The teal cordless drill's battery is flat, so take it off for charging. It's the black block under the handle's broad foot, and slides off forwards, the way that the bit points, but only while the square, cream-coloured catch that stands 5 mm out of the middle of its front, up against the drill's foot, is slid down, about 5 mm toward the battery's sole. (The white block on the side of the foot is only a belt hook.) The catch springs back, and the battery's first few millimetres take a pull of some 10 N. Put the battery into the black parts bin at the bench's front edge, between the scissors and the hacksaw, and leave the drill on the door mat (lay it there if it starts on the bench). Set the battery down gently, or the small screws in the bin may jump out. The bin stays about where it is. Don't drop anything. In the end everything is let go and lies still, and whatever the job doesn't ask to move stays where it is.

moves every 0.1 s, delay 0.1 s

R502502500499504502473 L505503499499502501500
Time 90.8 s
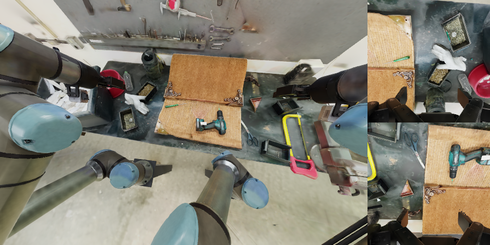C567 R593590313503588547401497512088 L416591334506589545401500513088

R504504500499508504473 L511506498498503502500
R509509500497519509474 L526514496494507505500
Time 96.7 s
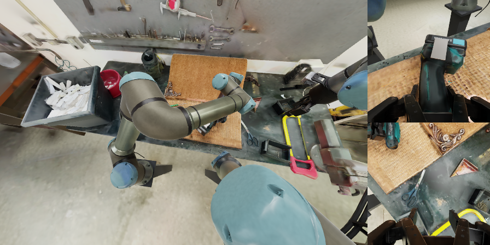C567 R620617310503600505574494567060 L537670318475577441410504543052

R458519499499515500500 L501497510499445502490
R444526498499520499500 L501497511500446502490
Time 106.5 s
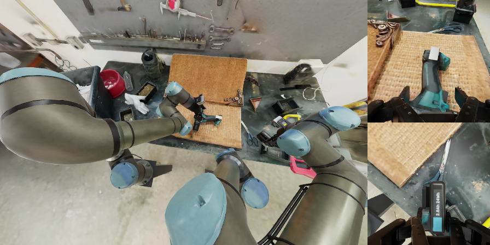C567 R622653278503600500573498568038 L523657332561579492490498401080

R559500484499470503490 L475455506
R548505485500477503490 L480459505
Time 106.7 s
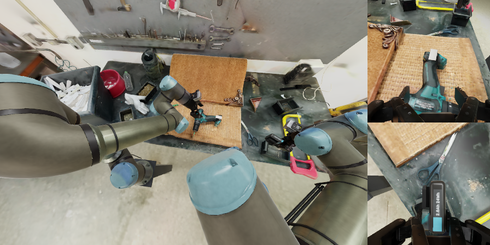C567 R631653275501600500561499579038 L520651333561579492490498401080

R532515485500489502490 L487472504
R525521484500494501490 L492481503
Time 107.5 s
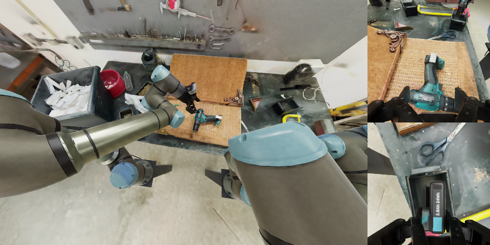C567 R642661269500600500553500585038 L516643334562578492490498401080

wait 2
R501505501500497500490
R502509501500493500490
R503519501500488500490
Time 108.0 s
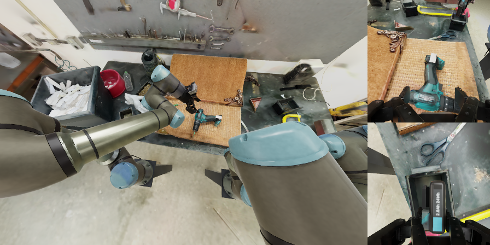C567 R642662269500600500550500587038 L516643334562578492490498401080

R504524501500484500490
R503530500500488500490
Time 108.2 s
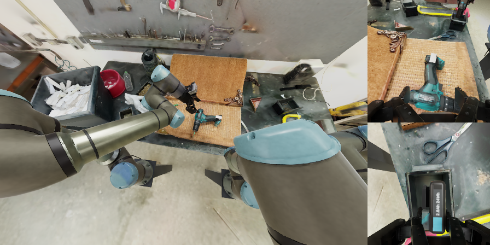C567 R643666269500600500541500591038 L516643334562578492490498401080

R502530500500493500490
R500526500
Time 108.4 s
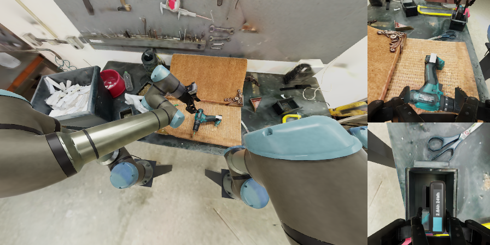C567 R644672269500600500536500593038 L516643334562578492490498401080

R500521500
R500515500
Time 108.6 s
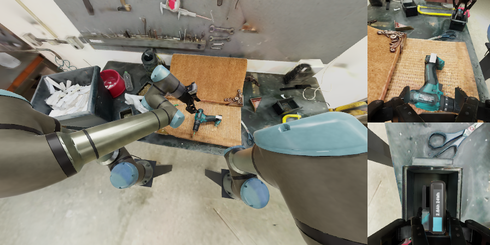C567 R644676269500600500536500593038 L516643334562578492490498401080

R500512500
R500507500
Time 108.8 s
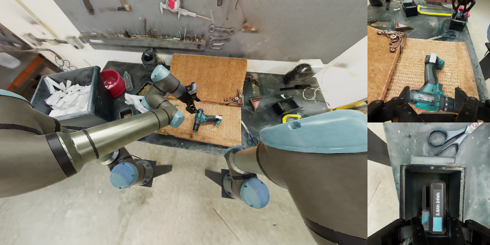C567 R644678269500600500536500593038 L516643334562578492490498401080

R499503500
hold
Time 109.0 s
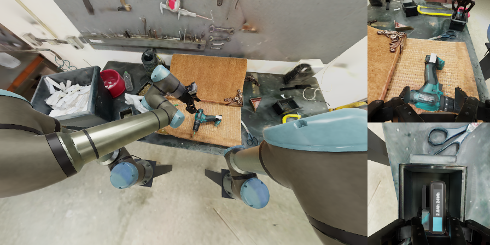C567 R644679269500600500536500593038 L516643334562578492490498401080

hold
R500501500
R500502500
R500503500
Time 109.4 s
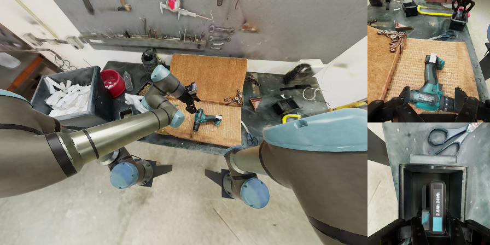C567 R644679269500600500536500593038 L516643334562578492490498401080

R500503500
R500503500
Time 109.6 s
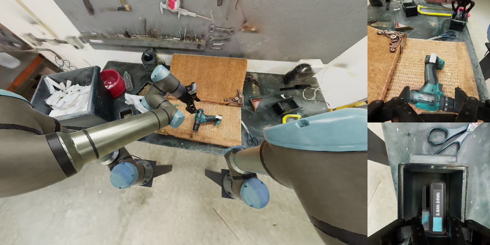C567 R644679269500600500536500593038 L516643334562578492490498401080

R500503500
R499504500
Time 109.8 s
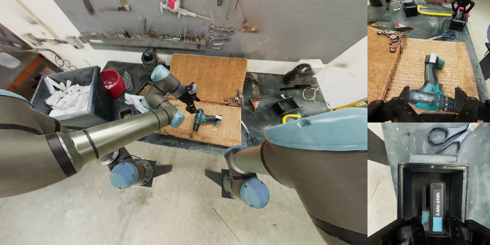C567 R644680269500600500536500593038 L516643334562578492490498401080

R500500500
R500500500
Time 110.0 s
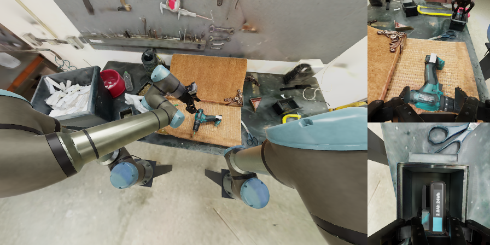C567 R644680269500600500536500593038 L516643334562578492490498401080

R500498500
hold
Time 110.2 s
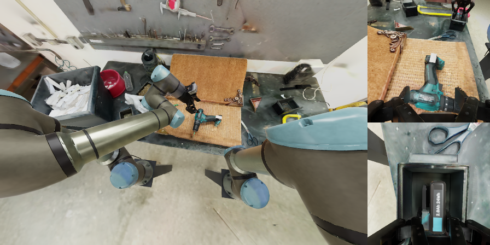C567 R644680269499600500536500593038 L516643334562578492490498401080

hold
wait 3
R501500500500500500514
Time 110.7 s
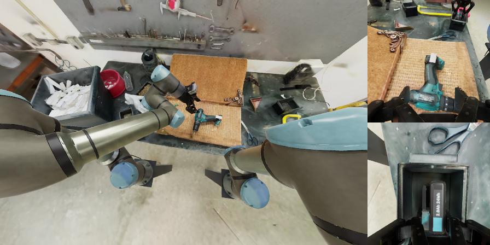C567 R644680269500600500536500593038 L516643334562578492490498401080

R500500500500500500514
R500500500500500500514
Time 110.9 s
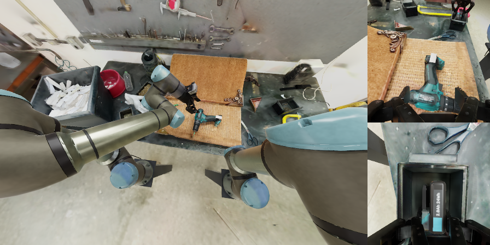C567 R644680269500600500536500593044 L516643334562578492490498401080

R500500500500500500507
R500496500
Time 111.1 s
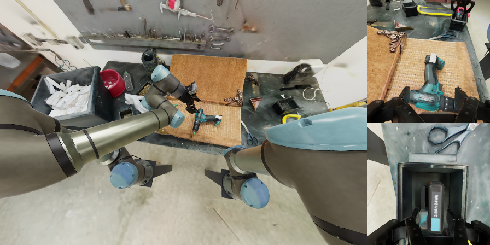C567 R644680269500600500536500593052 L516643334562578492490498401080

R500491500
R500484500
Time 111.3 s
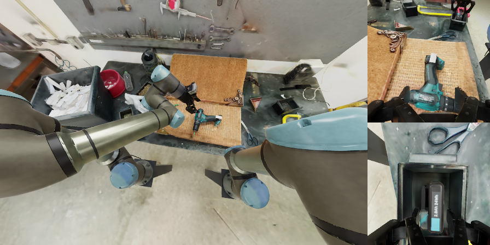C567 R644678269500600500536500593052 L516643334562578492490498401080

R500481500
R500469500
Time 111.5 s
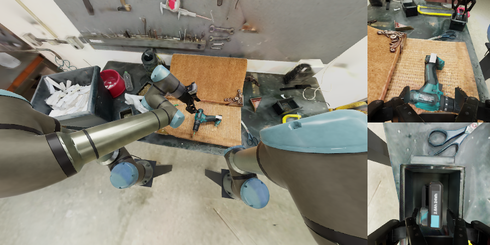C567 R644675269500600500536500593052 L516643334562578492490498401080

R500459500
R500449500
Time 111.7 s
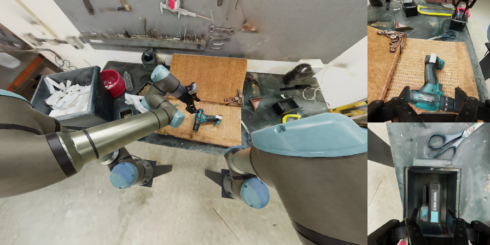C567 R644668269500600500536500593052 L516643334562578492490498401080

R500448500
R500455500
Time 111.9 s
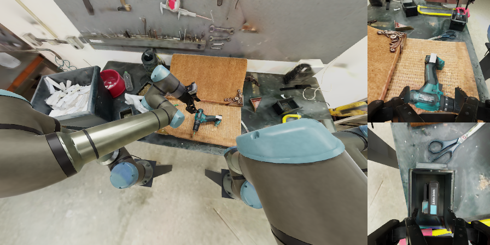C567 R644658269500600500536500593052 L516643334562578492490498401080

R500463500
R500477500
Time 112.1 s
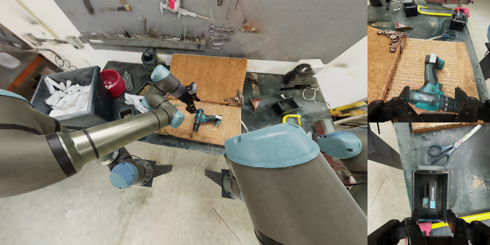C567 R644651269500600500536500593052 L516643334562578492490498401080

R501484500
R500494500
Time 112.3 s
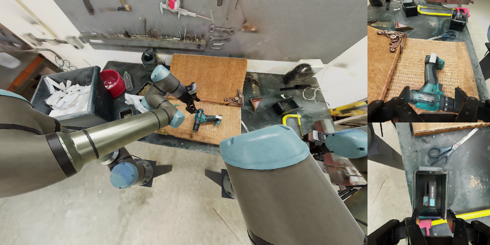C567 R644648269500600500536500593052 L516643334562578492490498401080

R500497500
hold
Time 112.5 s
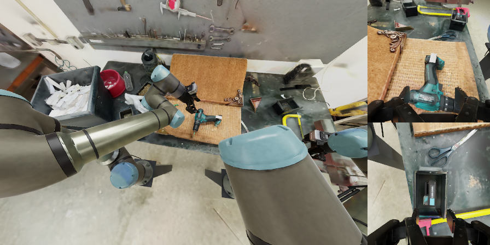C567 R644647269500600500536500593052 L516643334562578492490498401080

hold
hold
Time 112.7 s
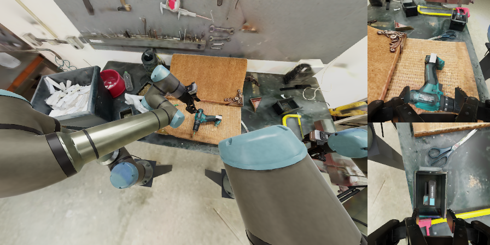C567 R644647269500600500536500593052 L516643334562578492490498401080

hold
hold
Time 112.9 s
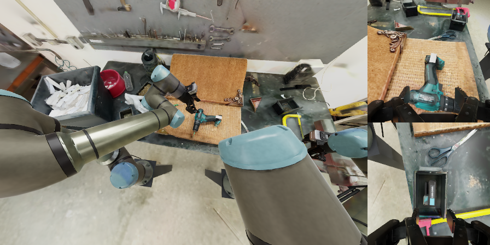C567 R644647269500600500536500593052 L516643334562578492490498401080

hold
hold
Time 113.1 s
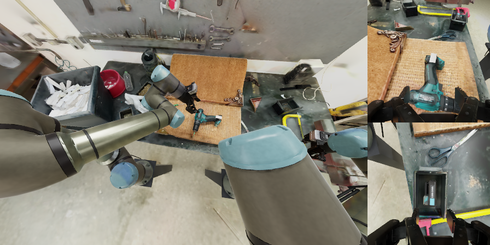C567 R644647269500600500536500593052 L516643334562578492490498401080

hold
hold
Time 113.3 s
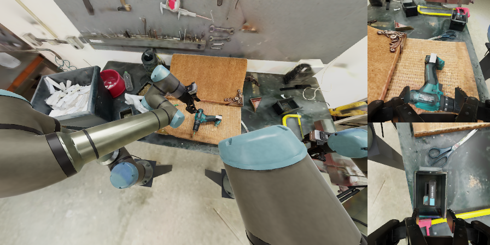C567 R644647269500600500536500593052 L516643334562578492490498401080

hold
hold
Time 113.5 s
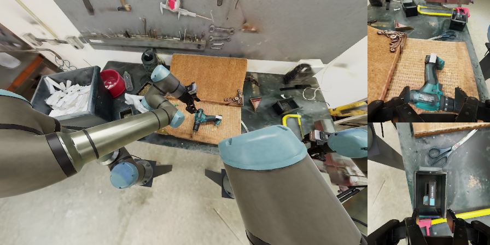C567 R644647269500600500536500593052 L516643334562578492490498401080

hold
hold
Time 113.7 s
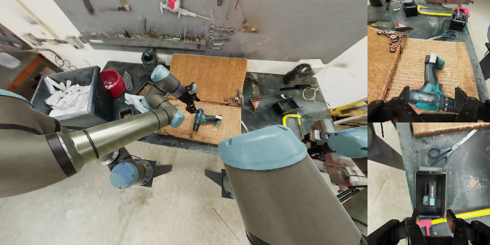C567 R644647269500600500536500593052 L516643334562578492490498401080

done
